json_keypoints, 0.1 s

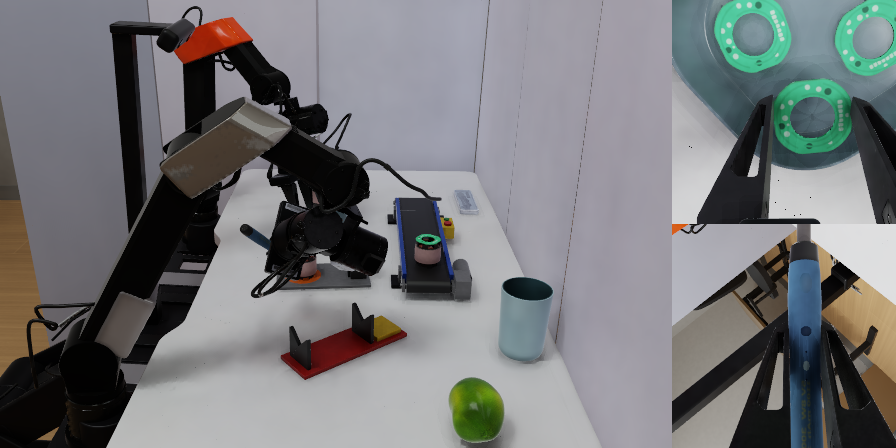R 222 -145 121, -43 75 -50, -17 -62 -77, 15. L 240 208 44, 24 -14 -96, -47 -88 0, 39. Camera 354 -1099 573, -3 92 -40, 100 4 0
{"right": {"points": [274.4, -234.6, 181.6, 225.4, -134.3, 134.2, 219.4, -155.8, 107.8]}, "left": {"points": [211.3, 224.2, 159.7, 226.3, 182.0, 44.5, 254.3, 233.9, 44.2]}}

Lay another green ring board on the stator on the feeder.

{"right": {"points": [274.2, -234.5, 181.3, 223.8, -138.7, 128.4, 220.3, -151.1, 113.1]}, "left": {"points": [210.6, 224.3, 162.3, 229.2, 184.0, 47.7, 254.2, 230.4, 47.5]}}
